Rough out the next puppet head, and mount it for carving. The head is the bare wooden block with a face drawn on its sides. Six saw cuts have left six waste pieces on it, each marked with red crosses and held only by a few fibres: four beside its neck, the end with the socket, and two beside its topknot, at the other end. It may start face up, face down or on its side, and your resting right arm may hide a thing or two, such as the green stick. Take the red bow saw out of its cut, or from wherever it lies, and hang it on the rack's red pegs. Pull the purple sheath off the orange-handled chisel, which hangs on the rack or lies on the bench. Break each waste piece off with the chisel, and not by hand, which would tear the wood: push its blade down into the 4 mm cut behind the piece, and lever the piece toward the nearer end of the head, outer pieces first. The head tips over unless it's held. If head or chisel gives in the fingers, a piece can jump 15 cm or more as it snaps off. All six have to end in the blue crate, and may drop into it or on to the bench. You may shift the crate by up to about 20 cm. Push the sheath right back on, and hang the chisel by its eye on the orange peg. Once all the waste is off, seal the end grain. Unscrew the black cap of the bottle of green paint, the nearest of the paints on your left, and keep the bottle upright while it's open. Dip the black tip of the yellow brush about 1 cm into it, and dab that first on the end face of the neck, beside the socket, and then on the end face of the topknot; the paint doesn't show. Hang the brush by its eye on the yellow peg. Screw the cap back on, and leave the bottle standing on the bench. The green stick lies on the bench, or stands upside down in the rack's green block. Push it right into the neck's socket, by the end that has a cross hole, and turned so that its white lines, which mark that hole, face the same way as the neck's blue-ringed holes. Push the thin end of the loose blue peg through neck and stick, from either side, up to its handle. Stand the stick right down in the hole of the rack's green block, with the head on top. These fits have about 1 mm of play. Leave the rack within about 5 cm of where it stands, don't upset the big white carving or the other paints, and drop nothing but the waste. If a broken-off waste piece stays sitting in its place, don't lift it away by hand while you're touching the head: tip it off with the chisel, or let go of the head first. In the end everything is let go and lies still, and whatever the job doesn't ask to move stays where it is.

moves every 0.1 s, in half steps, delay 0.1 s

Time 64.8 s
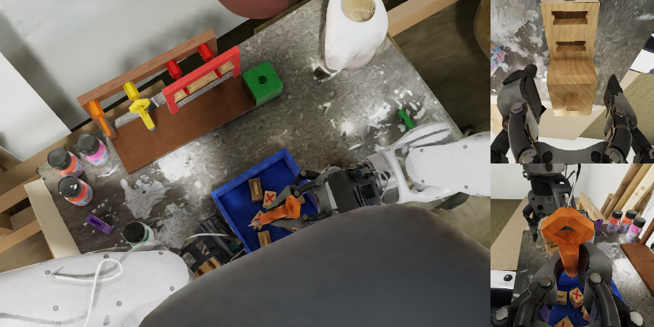C578 R509716277405500467467494594014e622658282 L478744252499600499567500426071e414634237

R458492500498512493490 L496436501
R456488493498512495490 L497434503
R447484495498514495490 L475464504513502494491e458482450
R436486495497518490490 L455488502521504488491e439490418
